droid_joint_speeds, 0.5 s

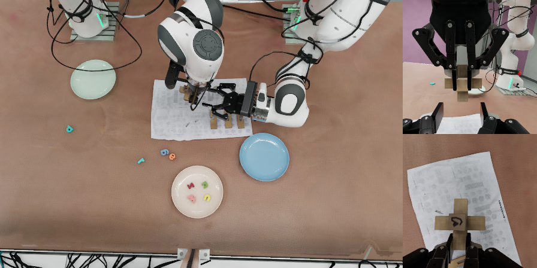R joints 53 39 -7 -69 7 97 150, 444 0 212, -18 -11 -98, -96 25 14, 20. L joints -5 38 -21 -114 -89 108 142, 448 39 181, -24 -97 -4, -96 24 13, 57. Camera 876 25 1043, -31 0 -95, -1 100 0

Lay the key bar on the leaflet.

[0.00, 0.00, 0.00, 0.00, 0.00, 0.00, 0.00, 1.00, -0.06, 0.12, -0.03, 0.13, 0.02, 0.01, -0.02, 0.36]
